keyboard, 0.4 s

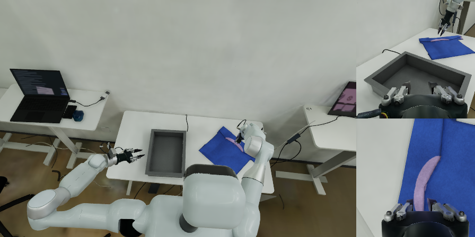R 479 1388 732, -3 96 28, -53 22 -82, 31. L -205 1222 545, 75 50 44, 51 0 -86, 38. Camera 1452, 2 83 56, 100 -2 0

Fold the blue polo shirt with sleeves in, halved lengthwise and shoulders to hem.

R> d1 x1 L> x1
